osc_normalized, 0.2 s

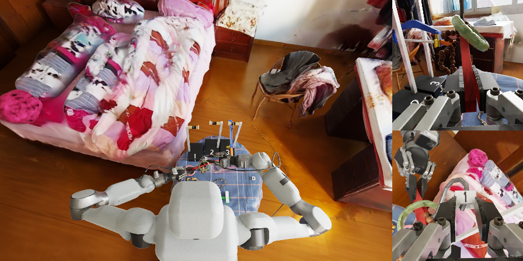R 398 -46 359, 22 93 -30, 74 4 67, 22. L 375 27 245, 34 -94 -6, -94 -34 0, 10. Camera -100 -13 1442, 53 2 -84, 2 -100 -1

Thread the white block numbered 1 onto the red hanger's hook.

[-0.009, 0.028, 0.010, -0.205, -0.073, 0.008, 0.60, 0.000, 0.000, 0.000, 0.000, 0.000, 0.000, 1.00]
